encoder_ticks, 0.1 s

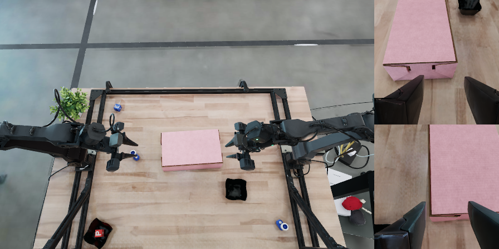R joints 0 62 41 -26 -1 -1, -6 -153 168, -2 69 -72, 100 3 0, 39. L joints -2 38 30 -30 -1 -2, -5 212 185, 0 -80 -60, -100 0 1, 39. Camera -305 10 1041, 43 0 -90, -1 -100 0
2053,2754,2517,1750,2037,2036,39,2023,2478,2393,1702,2032,2028,39

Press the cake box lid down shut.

2068,2546,2414,1724,2058,2061,40,2023,2478,2393,1702,2032,2028,40
